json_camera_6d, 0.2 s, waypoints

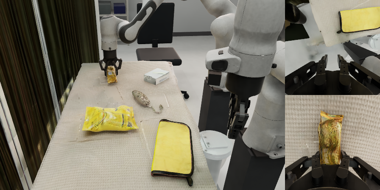R -186 -128 1452, 0 88 48, 98 -8 16, 48. L 221 79 595, 0 86 50, 25 -49 84, 29. Camera 641, 0 -87 -50
{"right": {"position": [-0.186, -0.128, 1.452], "rotation": [-0.178, -0.471, 0.864, 0.984, -0.085, 0.156], "gripper": 0.048}, "left": {"position": [0.221, 0.079, 0.595], "rotation": [-0.968, -0.127, 0.218, 0.253, -0.487, 0.836], "gripper": 0.029}}

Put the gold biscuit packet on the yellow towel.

{"right": {"position": [-0.189, -0.125, 1.458], "rotation": [-0.165, -0.493, 0.855, 0.986, -0.080, 0.144], "gripper": 0.048}, "left": {"position": [0.221, 0.080, 0.594], "rotation": [-0.967, -0.130, 0.218, 0.253, -0.481, 0.840], "gripper": 0.029}}
